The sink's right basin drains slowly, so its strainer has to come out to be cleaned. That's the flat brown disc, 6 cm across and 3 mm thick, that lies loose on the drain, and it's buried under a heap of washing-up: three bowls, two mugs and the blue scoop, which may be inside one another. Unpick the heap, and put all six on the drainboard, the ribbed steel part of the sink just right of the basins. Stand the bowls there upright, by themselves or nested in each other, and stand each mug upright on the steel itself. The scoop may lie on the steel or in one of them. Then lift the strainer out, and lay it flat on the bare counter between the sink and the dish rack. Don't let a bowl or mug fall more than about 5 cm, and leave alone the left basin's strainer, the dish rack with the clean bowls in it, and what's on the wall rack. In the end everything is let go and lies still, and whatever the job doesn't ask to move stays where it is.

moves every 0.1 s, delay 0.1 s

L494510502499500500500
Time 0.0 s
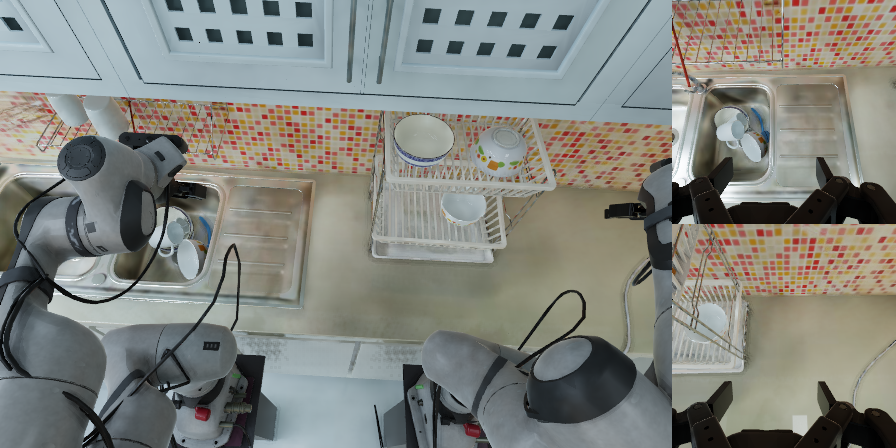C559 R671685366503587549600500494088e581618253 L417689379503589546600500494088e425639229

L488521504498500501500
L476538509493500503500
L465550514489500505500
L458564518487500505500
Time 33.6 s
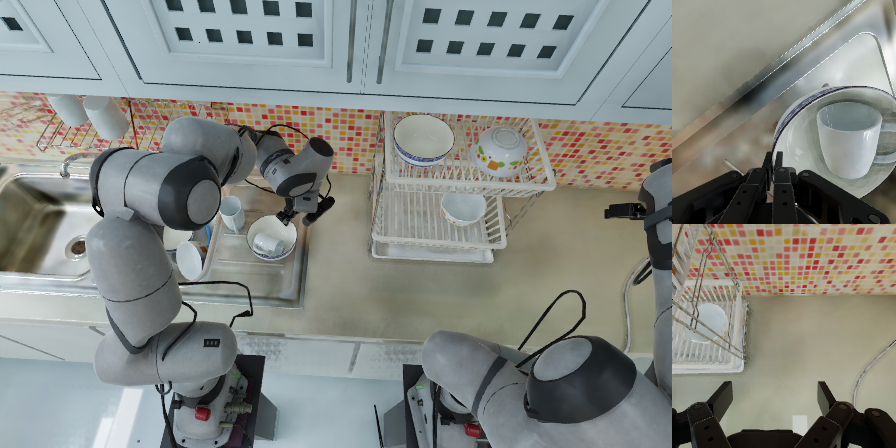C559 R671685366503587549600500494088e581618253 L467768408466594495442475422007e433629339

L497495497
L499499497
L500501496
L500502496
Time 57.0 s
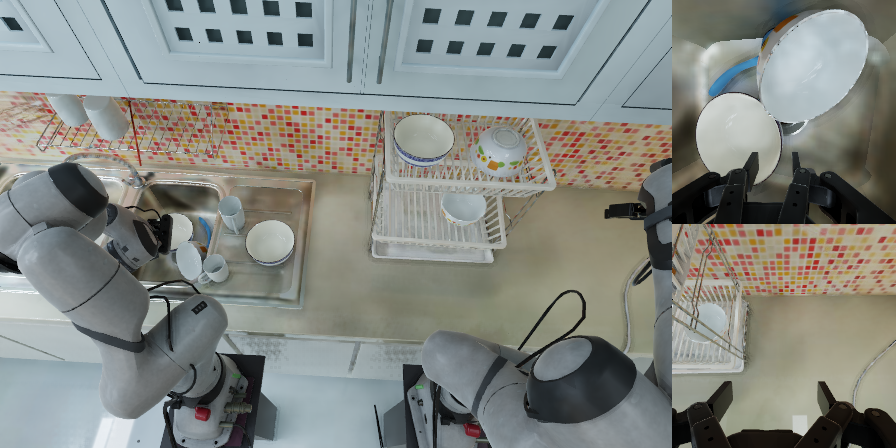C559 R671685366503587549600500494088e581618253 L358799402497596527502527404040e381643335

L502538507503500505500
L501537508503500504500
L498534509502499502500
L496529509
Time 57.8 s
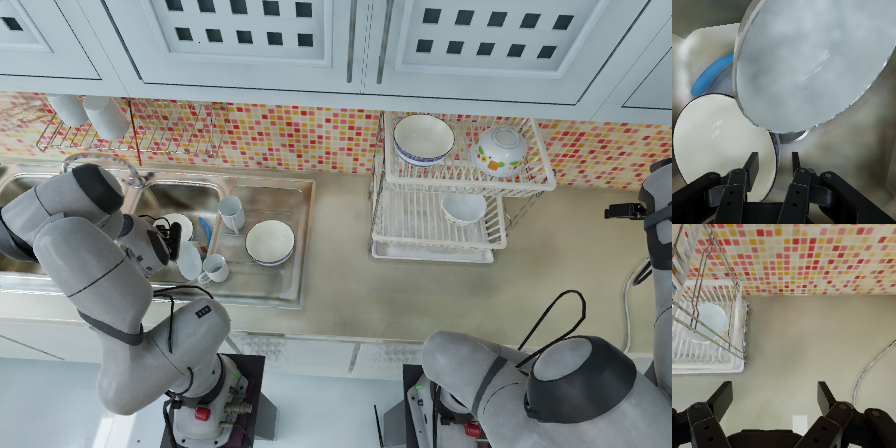C559 R671685366503587549600500494088e581618253 L359811405494596529500529404040e379654343

L498516504
L498516504
L498516504
L498515503
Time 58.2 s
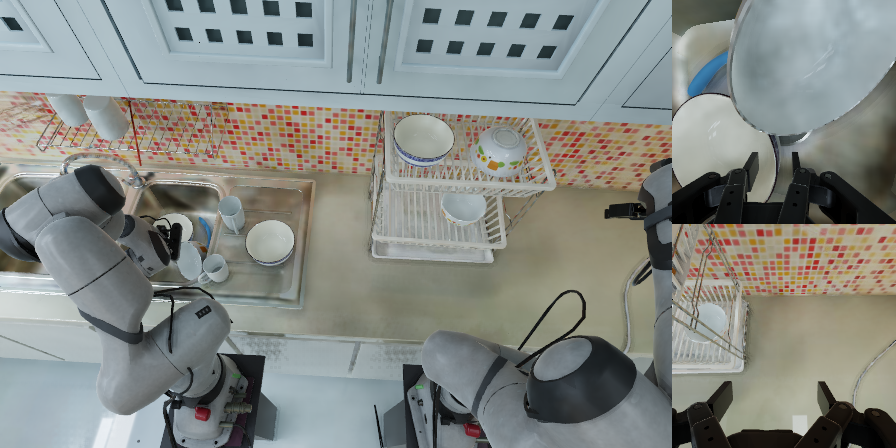C559 R671685366503587549600500494088e581618253 L359814406494596529500529404040e379656344

L498512503501499501460
L499510502501499501460
L499509501501499501463
L499508501501499501474
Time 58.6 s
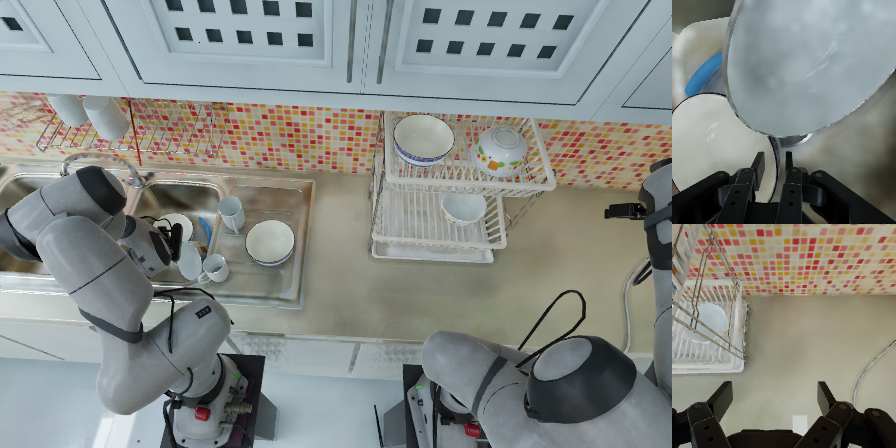C559 R671685366503587549600500494088e581618253 L359815406494595529500529404021e378657345

L499508500501499501484
L499507500501499501493
L499505501500500501494
L499505500500500500494
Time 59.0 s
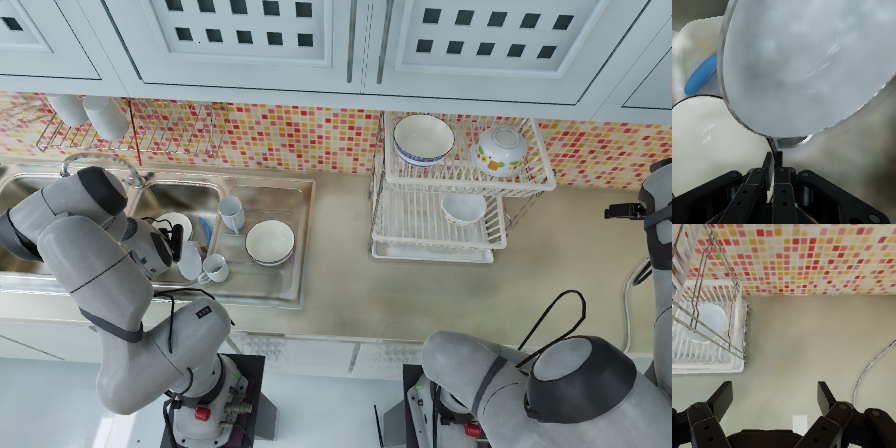C559 R671685366503587549600500494088e581618253 L359816406493595530501530405006e378658346

L499505500
L499505499
L500505499
L500505499
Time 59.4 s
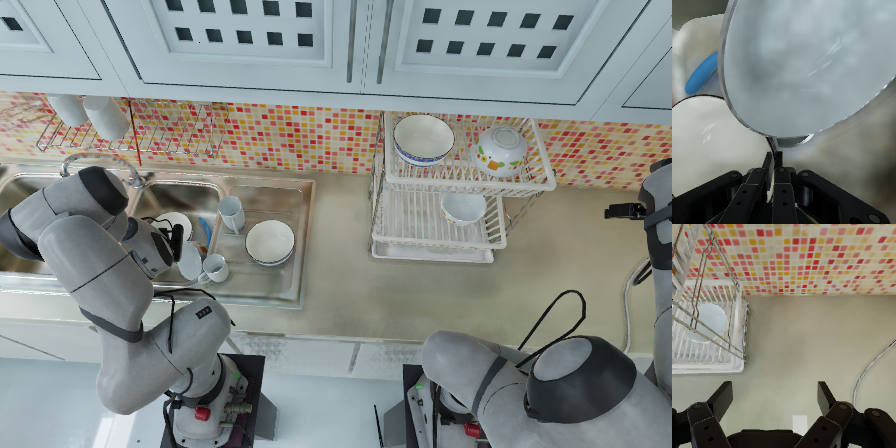C559 R671685366503587549600500494088e581618253 L358816407493595530501530405006e378658346

L501505499
L501505499
L501505499
L501505499
L501505499
L501505499
L501505499
L501505499
L501505499
L501505499
L501505499
L501505499
L501505499
L501496498
L502488498
L503477498499498499494
L504466497
L507452496499497499494
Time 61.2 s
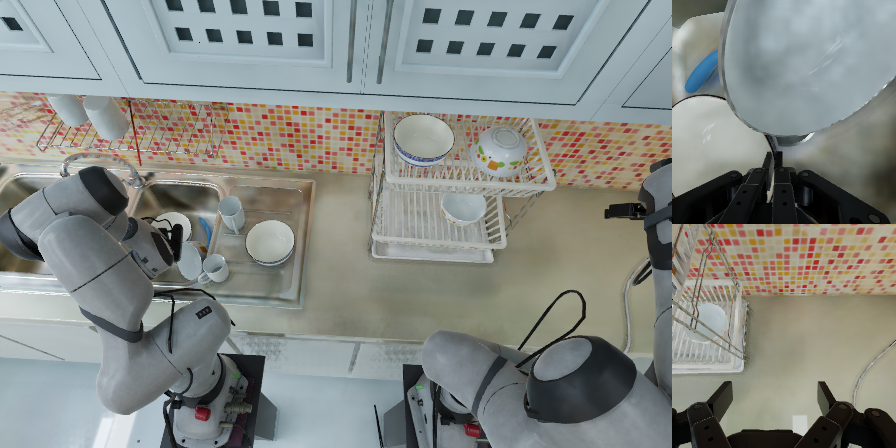C559 R671685366503587549600500494088e581618253 L358816407492595530502530405006e379658346

L511439494499496499494
L516427491499495498494
L520420488498493498494
L524410485498491498494
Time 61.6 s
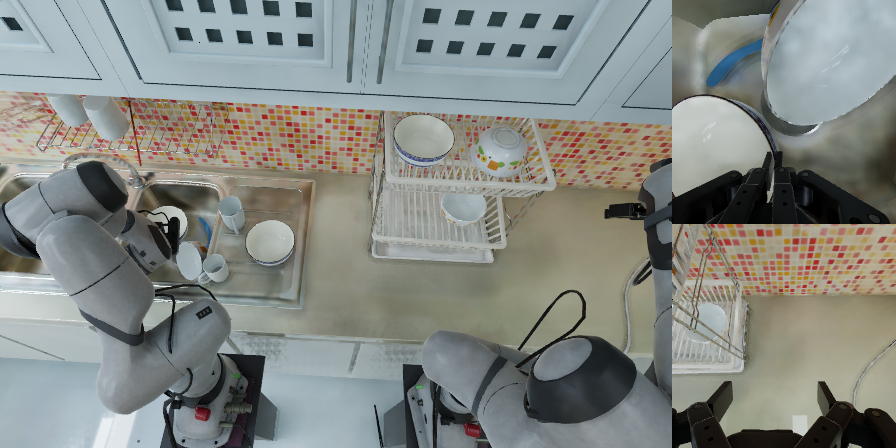C559 R671685366503587549600500494088e581618253 L358805408490595531505531405006e383649343

L528403482498489498494
L533397478498487497494
L535393474498485498494
L539394471498483498494
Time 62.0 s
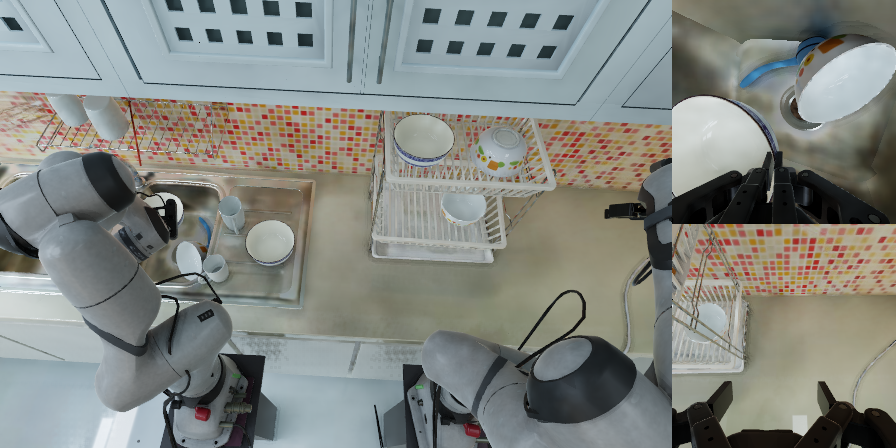C559 R671685366503587549600500494088e581618253 L362783408489595529514531406006e397632334

L543396469499482498494
L554403468500481497494
L558411464500479496494
L564425460500477497494
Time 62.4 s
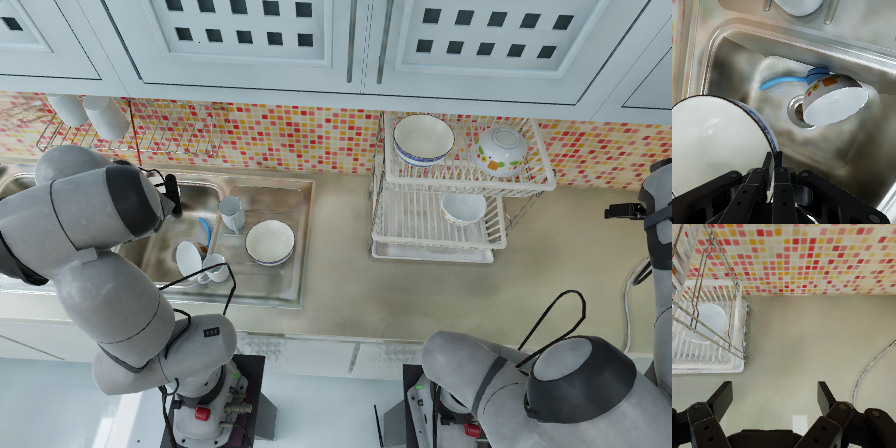C559 R671685366503587549600500494088e581618253 L375754405485596525532529410006e417616311

L568436459500476499494e549488399
L575453459499476500494e549496412
L575466458499475502494
L572479458499475502494
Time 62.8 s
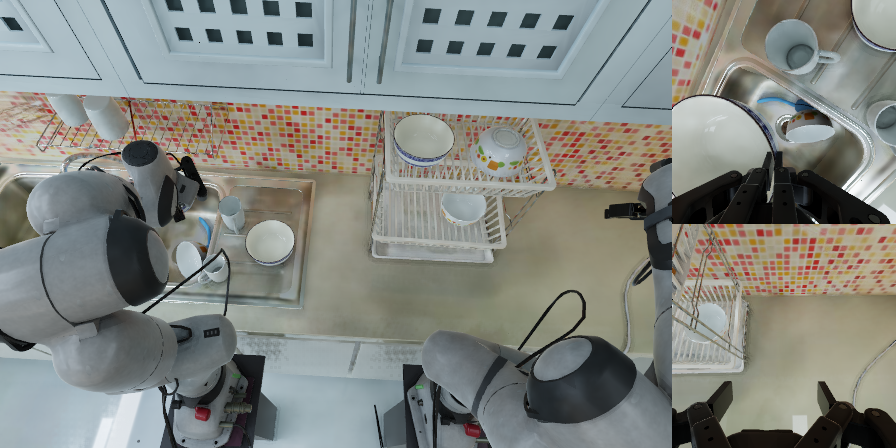C559 R671685366503587549600500494088e581618253 L396740400485596522550527418006e426612292

L569487460500474503494
L569494463500474502494
L569497465500474503494
L568502469500474503494
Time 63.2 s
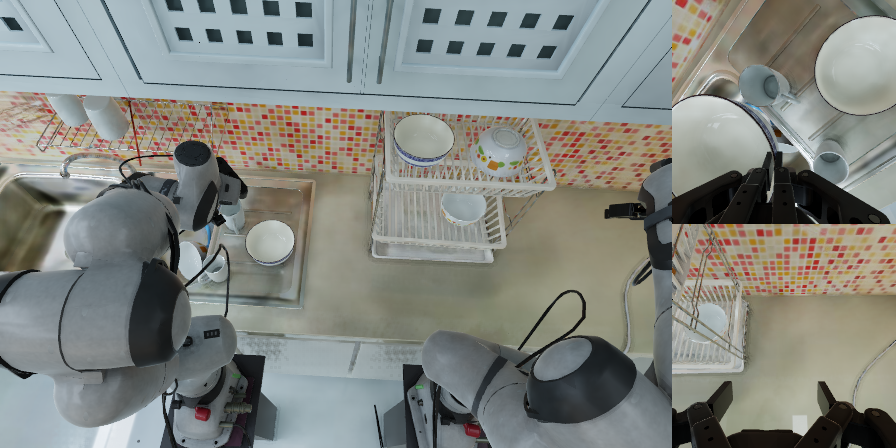C559 R671685366503587549600500494088e581618253 L425739392482597516570525433006e435613281

L567505473500473503494
L565510480500474503494
L564513488500474503494
L564522496500475503494
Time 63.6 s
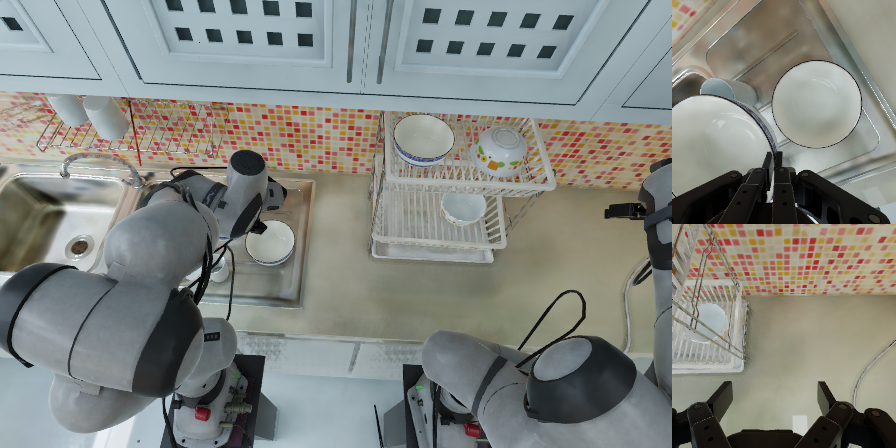C559 R671685366503587549600500494088e581618253 L446742386479597513582525448006e439614280

L564529503499475502494
L554536509499478502494
L544539514499480502494
L527537514498485502494
